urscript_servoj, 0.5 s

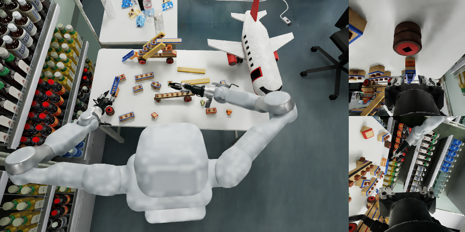R joints 33 41 -107 91 -32 9 52, 502 -32 199, 28 96 -2, -24 10 97, 74. L joints -31 -11 103 -104 97 10 11, 551 348 63, 84 -22 -50, 26 97 1, 41. Camera -27 -25 1216, 32 -1 -95, -6 -100 -1
servoj([0.5780, 0.7100, -1.8653, 1.5931, -0.5595, 0.1598, 0.9104]) # right
rq_move(46) # right
servoj([-0.5443, -0.1835, 1.7908, -1.8140, 1.6913, 0.1824, 0.1945]) # left
rq_move(138) # left

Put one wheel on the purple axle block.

servoj([0.6765, 0.7489, -1.8815, 1.6336, -0.2808, 0.4189, 0.6385]) # right
rq_move(120) # right
servoj([-0.5548, -0.1606, 1.7932, -1.8366, 1.6990, 0.1746, 0.1928]) # left
